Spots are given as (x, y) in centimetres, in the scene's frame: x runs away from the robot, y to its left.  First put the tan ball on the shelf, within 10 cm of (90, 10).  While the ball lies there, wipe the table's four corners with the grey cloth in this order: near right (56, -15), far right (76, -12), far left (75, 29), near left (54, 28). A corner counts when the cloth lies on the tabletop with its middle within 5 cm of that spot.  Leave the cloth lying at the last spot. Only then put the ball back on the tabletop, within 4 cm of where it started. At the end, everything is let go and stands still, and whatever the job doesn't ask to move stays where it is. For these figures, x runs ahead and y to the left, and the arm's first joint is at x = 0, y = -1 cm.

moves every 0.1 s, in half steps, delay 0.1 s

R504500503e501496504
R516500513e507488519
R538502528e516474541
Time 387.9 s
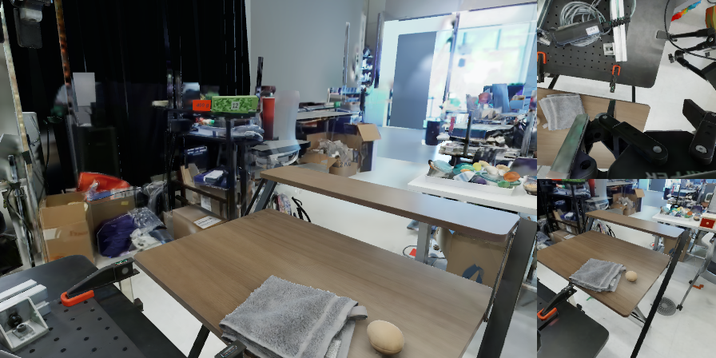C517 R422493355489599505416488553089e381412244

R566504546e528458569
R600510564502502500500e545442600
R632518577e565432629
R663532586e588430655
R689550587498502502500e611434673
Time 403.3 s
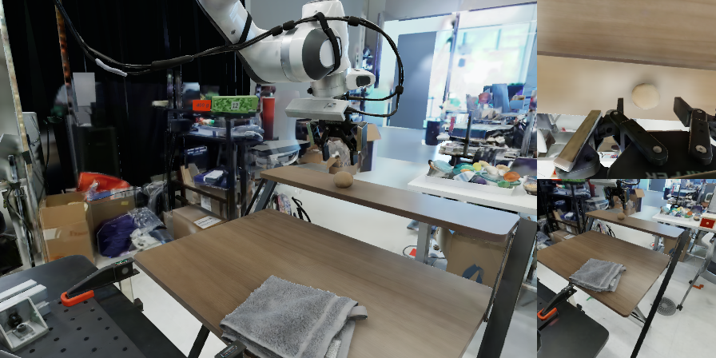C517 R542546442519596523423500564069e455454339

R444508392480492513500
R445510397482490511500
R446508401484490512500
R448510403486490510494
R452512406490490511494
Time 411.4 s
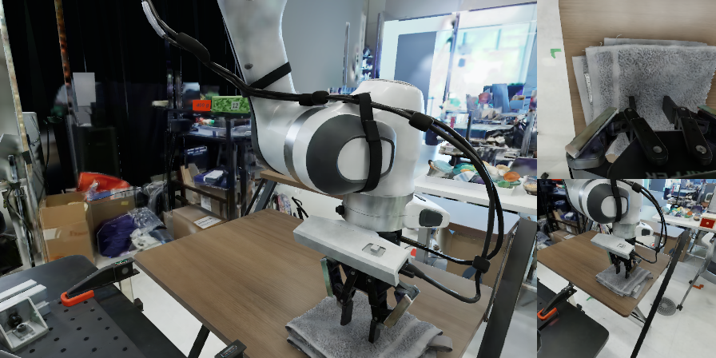C517 R535590356497600501428497569042e466441317

R569526581499504494500
R570526584501506492500
R569526577501506492500
R569528579501506492500
R571528582499506492500
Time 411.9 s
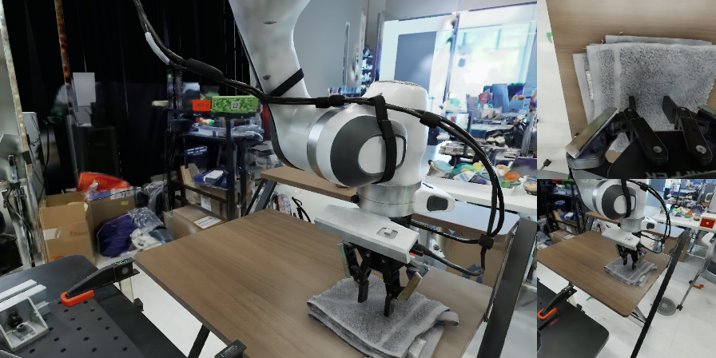C517 R545590370501600504429498570042e468449321

R567526579499504492500
R565528577499504492500
R562528570499504494500
R555528561499504494500
R551528552497504493500
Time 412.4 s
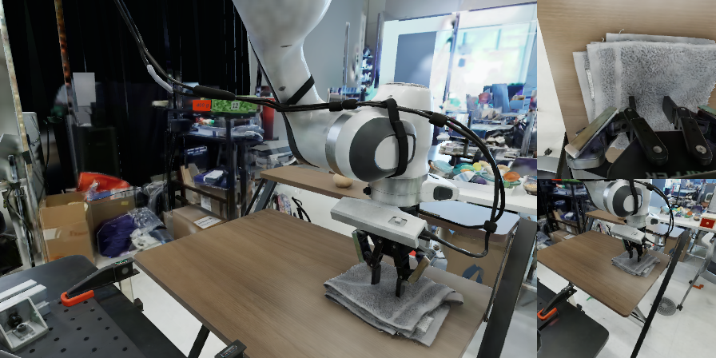C517 R555590382504600507429498571042e470458325

R540528541497504493500
R533526535497504495500
R528526529497504495500
R524526526495504495500
R523526524495504495500
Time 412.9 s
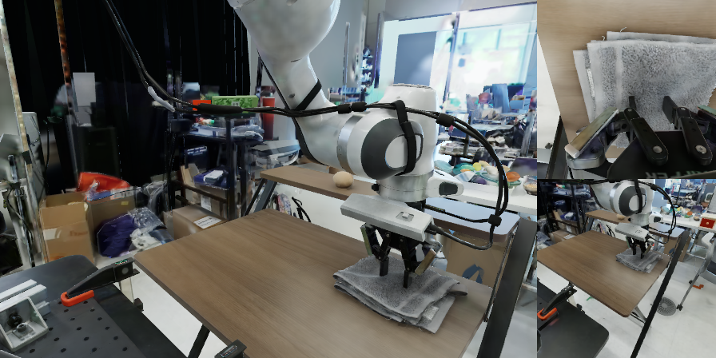C517 R559590387506600508430498571042e471464326

R519526521495502495500
R517526519495502495500
R517526519495502495500
R514526514495502495500
R511526510494502497500
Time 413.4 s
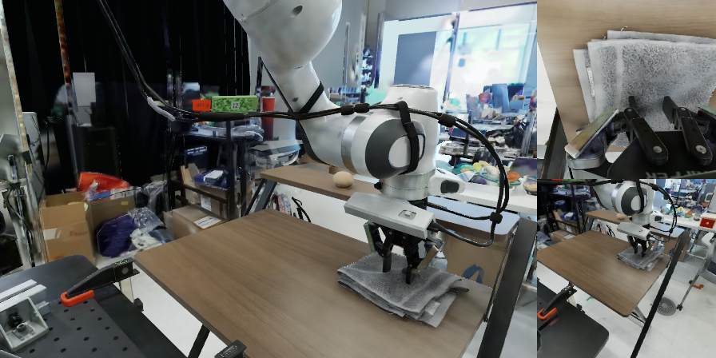C517 R562590391507599509430498571042e471468327

R507526505494504497500
R505526505492504497500
R504526503492502497500
R504526503492502497500
R504526503494502497500
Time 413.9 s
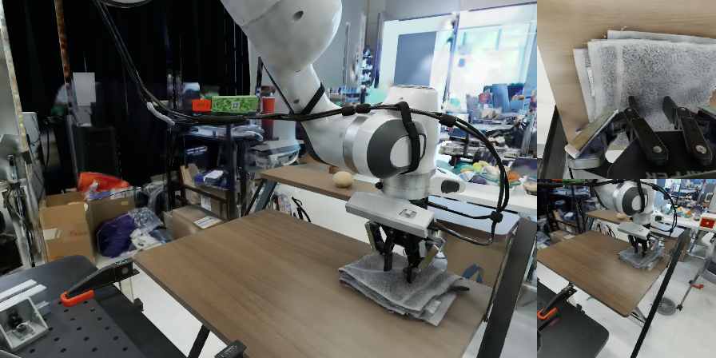C517 R563591391507599508430499572042e471469327

R502524500
R500524498
R499524496
R499524494
R497524493
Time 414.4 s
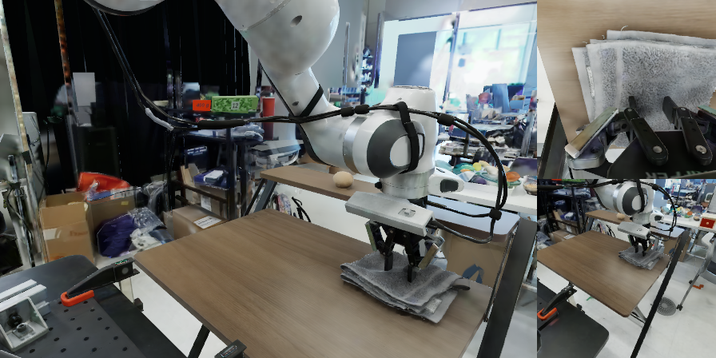C517 R563591392508599508431500572042e471471328

R497524493
R497524493
R497524493
R497524493
R492520499
R485518506
R468516521
R450516539
R431516554
R420516561498498500500
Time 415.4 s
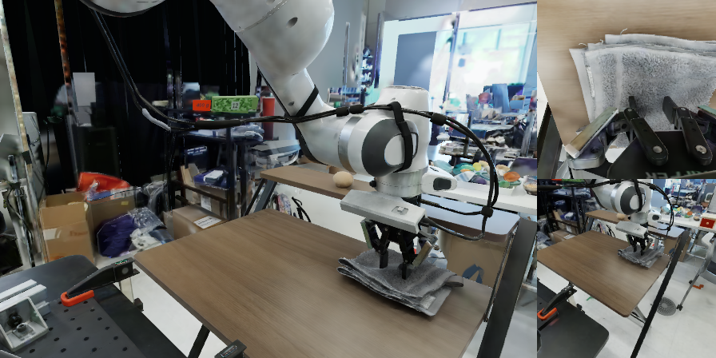C517 R559591397507599508431499572042e469471330

R418514558
R419512554
R419510552
R418508548500500500500
R414508548
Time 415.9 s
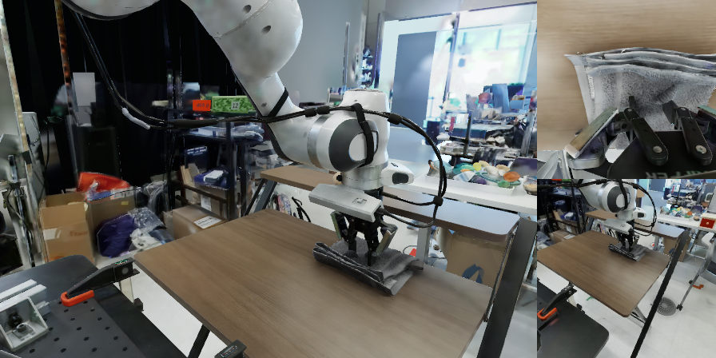C517 R548592410507599509430499572042e464470336

R412508547
R412508547
R410508549
R412508549500500500500
R414508548
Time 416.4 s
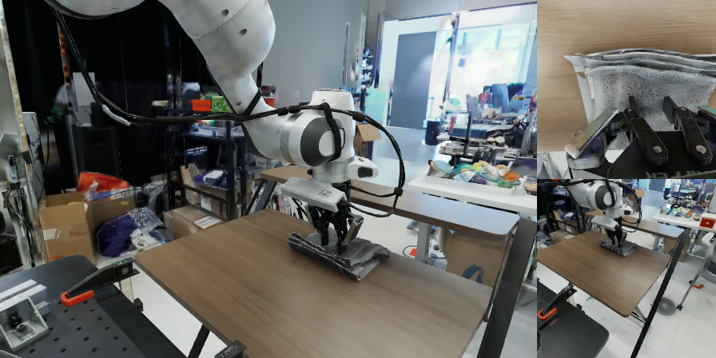C517 R535592422507599510430498571042e459469341

R416508548
R414508548
R418508548500500500500
R419508550
R421508551
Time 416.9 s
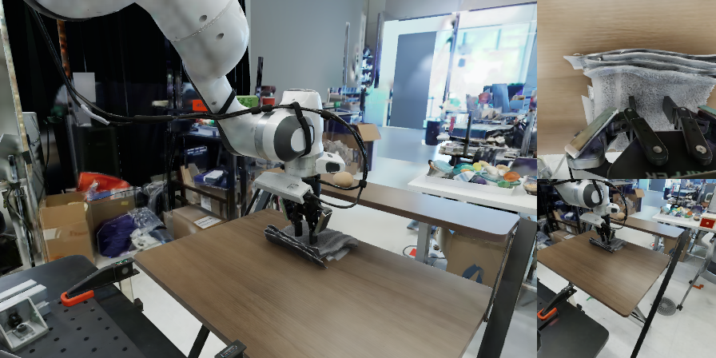C517 R519592435506599511430497571042e452469346

R425508551
R427508556502500498500
R430508560
R434510561
R435510565
